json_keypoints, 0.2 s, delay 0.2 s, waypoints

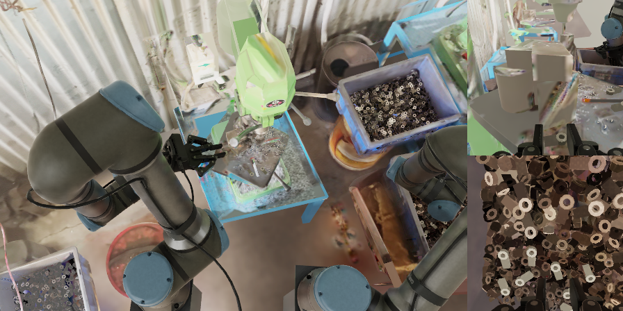R 305 -659 -237, -21 -12 -97, 50 -87 0, 26. L 409 95 21, 37 -88 -31, -92 -39 0, 26. Camera -92 5 1226, 37 4 -93, 6 -100 -1
{"right": {"points": [330.4, -644.4, -120.2, 293.9, -638.8, -236.6, 316.7, -678.4, -236.7]}, "left": {"points": [364.5, 200.2, 58.3, 387.9, 86.1, 21.4, 430.0, 103.9, 21.2]}}

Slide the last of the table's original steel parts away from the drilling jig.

{"right": {"points": [330.6, -644.1, -120.2, 293.8, -638.6, -236.5, 316.7, -678.1, -236.7]}, "left": {"points": [362.5, 198.5, 46.1, 384.0, 81.4, 15.4, 433.3, 102.9, 15.2]}}
